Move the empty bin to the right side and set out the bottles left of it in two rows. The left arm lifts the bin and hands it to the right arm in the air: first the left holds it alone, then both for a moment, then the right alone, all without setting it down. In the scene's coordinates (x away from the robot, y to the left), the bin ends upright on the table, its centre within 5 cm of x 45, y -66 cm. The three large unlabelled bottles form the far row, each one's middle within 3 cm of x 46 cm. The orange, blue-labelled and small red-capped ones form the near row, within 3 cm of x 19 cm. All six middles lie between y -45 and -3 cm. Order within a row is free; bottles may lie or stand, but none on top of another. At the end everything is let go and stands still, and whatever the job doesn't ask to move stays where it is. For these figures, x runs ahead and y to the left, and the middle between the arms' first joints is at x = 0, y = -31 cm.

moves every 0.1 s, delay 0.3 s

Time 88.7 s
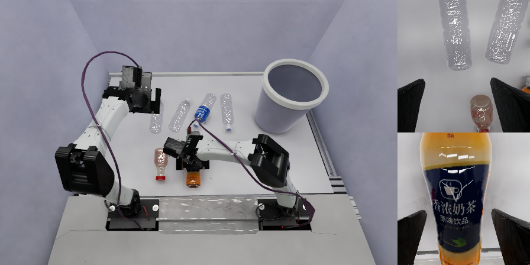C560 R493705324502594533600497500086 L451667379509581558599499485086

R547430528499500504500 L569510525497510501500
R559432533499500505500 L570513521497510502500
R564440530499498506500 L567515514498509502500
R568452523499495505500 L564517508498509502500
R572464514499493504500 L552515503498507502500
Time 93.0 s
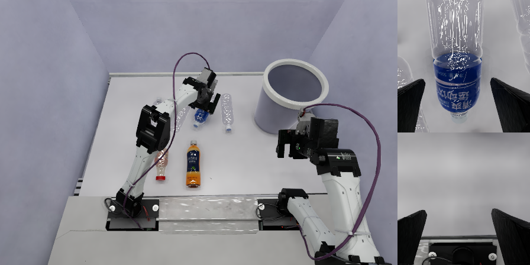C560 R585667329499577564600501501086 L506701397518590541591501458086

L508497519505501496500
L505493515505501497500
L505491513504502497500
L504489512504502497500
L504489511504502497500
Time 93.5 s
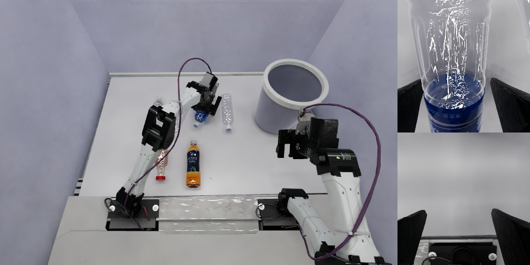C560 R585667329499577564600501501086 L509707400518589542591501458086

L502491509504501498500
L502491509504501498500
L502492508503501498500
L501492507503501498500
L501493506
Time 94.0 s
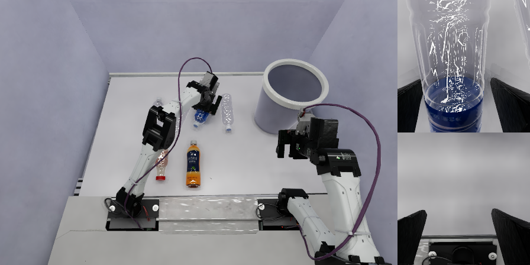C560 R585667328499577564600501501086 L509706401519588543590501457086

L499497503
L498498502
L499498501
hold
L500498499
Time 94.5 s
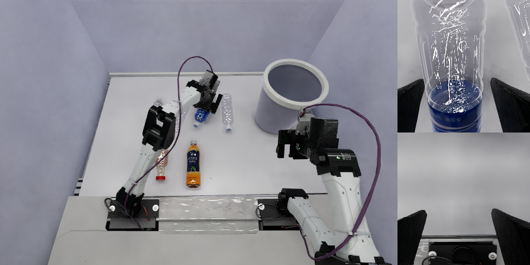C560 R585667328499577564600501501086 L510705403521587545590501456086

L501498499
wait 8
L500499499500500500460
L500498499500500500460
L500498499500500500460
L500498499500500500460
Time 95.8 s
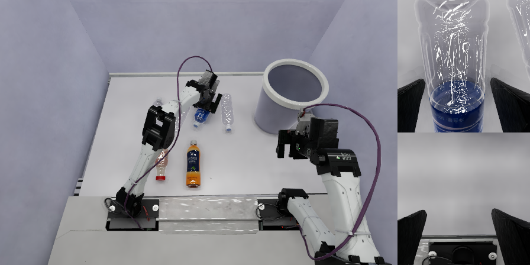C560 R585667328499577564600501501086 L510705403521587545590501457075

L500492499500500500460
L500486499500500500460
L501466496
L502449494500499500490
L506445473500495500490
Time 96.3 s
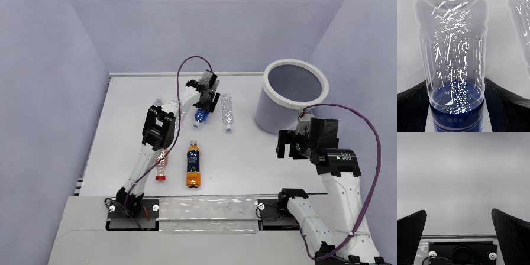C560 R585667328499577564600501501086 L509704403521587545590501457065

L508451452498491501490
L511474426495488503490
L517481417496486503490
L518491418498483502490
L517496426501480501490
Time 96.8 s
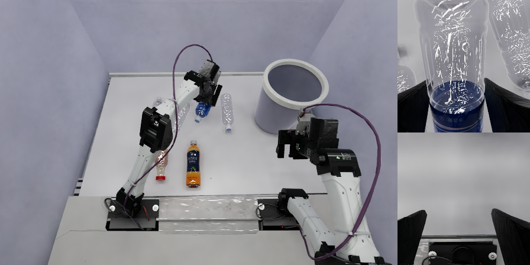C560 R585667328499577564600501501086 L512686395520586547592500461065

L514502430502478500490
L514504432502478500490
L514506432503478500490
L514507432503478500490
L508519434502478502490
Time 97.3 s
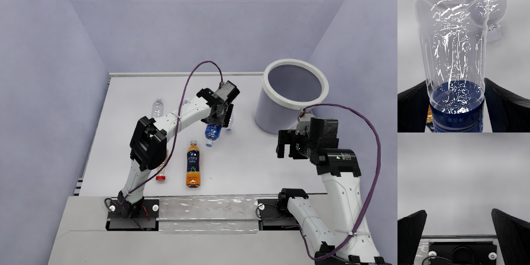C560 R585667328499577564600501501086 L521682361512588546596500474065

L503529437501478503490
L496541456501481504490
L491548473502484504490
L489547491503488504490
L492545502504491503490
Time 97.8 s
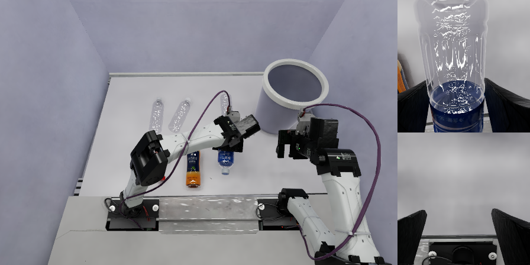C560 R585667328499577564600501501086 L530688334506588547600498490065

L495537506504494503490
L495533506503496504490
L493528505503497505490
L491523503502498506490
L489520503502498506490
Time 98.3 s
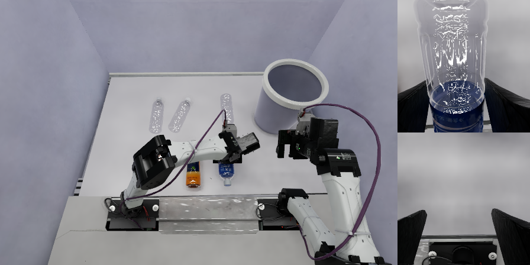C560 R585667328499577564600501501086 L530698331503588548600497499065

L488520503502498507490
L487520502502498507490
L487519501501498507490
L488518501501498507490
L492512501501499505490
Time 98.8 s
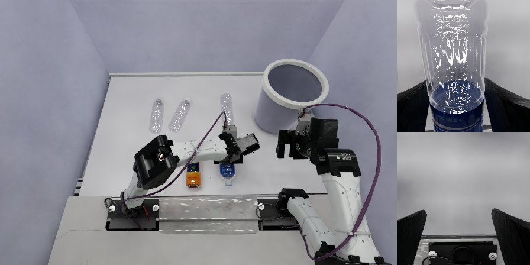C560 R585667328499577564600501501086 L530699331504587549600496499065

L496504501
L498499501
L500498501
L500498499
L500498499
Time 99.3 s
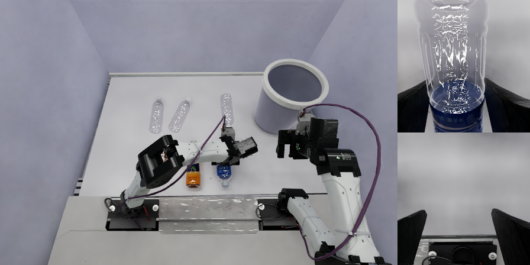C560 R585667328499577564600501501086 L527704332498587550600502501065

L501498499
L500498499
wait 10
L501498500500500499522
L501498500500500499523
L501498500500500499521
L501498500
L501492500
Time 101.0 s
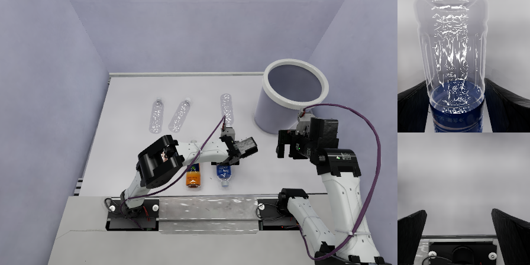C560 R585668328499577564600501501086 L527704332497586550600503501084

L501486500
L500468500
L502451501
L490436511499499497500
L474430519498499497500
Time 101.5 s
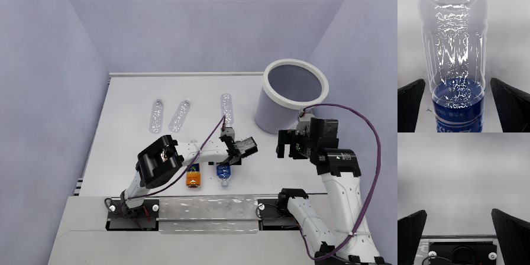C560 R585668328499577564600501501086 L526703331496587550600504501086

L452438524497499499500
L438446530496500501500
L432457527496502501500
L429468520495504502500
L425478512495505502500
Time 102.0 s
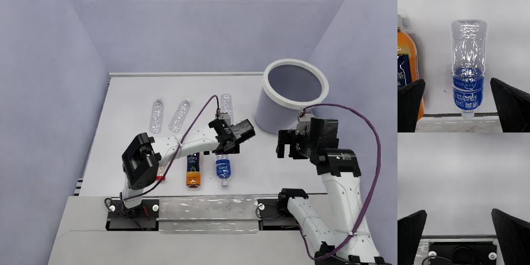C560 R585668328499577564600501501086 L517678339500586550600497505086

L425482508496506501500
L425486502497506501500
L426487498499507500500
L428491492500508500500
L428495488501508500500
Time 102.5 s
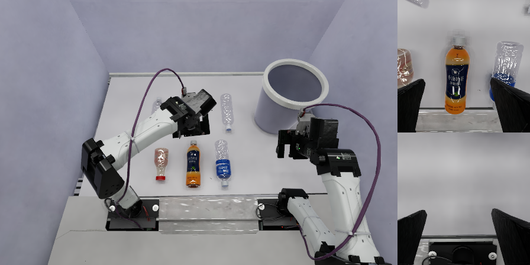C560 R585668328499577564600501501086 L483664346500587549600495509086

L431500482504508501500
L433503478506509501500
L441508475508510502500
L446509476510510503500
L460512480510510504500
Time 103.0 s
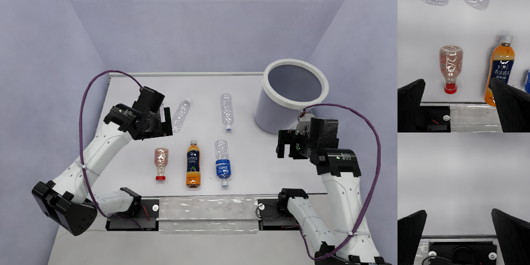C560 R585668328499577564600501501086 L453661339499585552599495510086

L469513485509510505500
L483510494507511505500
L491507501506510504500
L498503508505509502500
L501502512503507501500
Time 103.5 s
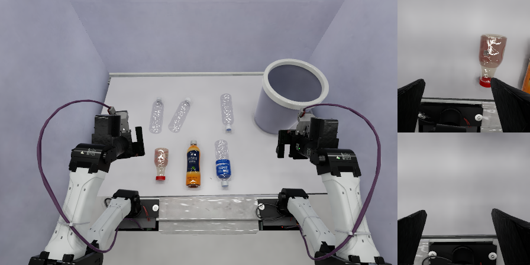C560 R585668328499577564600501501086 L433665325496579562600499509086

L503500514502505500500
L503499514502504500500
L503499514502504500500
L503499514502504499500
L503500512502503499500
